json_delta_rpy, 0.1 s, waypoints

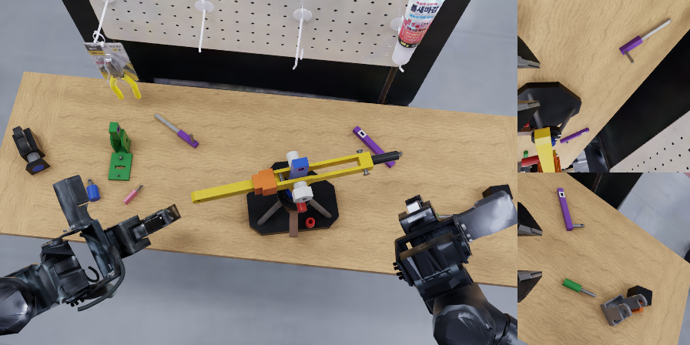R 426 -261 289, 56 -17 -81, -73 -56 -38, 36. L 379 186 268, 62 -52 -58, 10 -68 73, 33. Camera 136 -7 1164, 36 4 -93, 11 -99 0

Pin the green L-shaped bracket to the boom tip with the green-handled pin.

{"right": {"position": {"x": 13.7, "y": -4.5, "z": -2.8}, "rotation": {"roll": 0.7, "pitch": 6.0, "yaw": -6.5}, "grip": 0.29}, "left": {"position": {"x": 21.5, "y": 31.5, "z": 0.0}, "rotation": {"roll": 9.0, "pitch": 0.7, "yaw": -1.0}, "grip": 0.30}}
